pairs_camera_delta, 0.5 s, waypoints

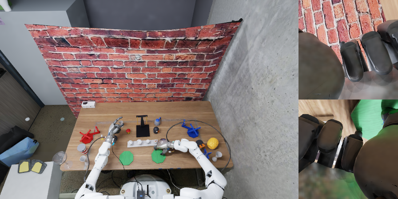R 88 462 1340, -1 64 77, 74 53 -42, 44, tips -68 -137 230, -66 -194 230, -30 -139 134, -6 -137 139, 10 -146 127. L -229 203 1333, 92 -39 8, -24 -38 89, 95, tips -73 119 217, -77 232 215, -28 153 120, -7 157 116, 12 162 110. Camera 1339, -1 -65 -76

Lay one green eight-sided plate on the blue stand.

R: position x=+1 y=+42 z=-26 rotation rx=-0.9 ry=-2.0 rz=-3.6 grip=-1
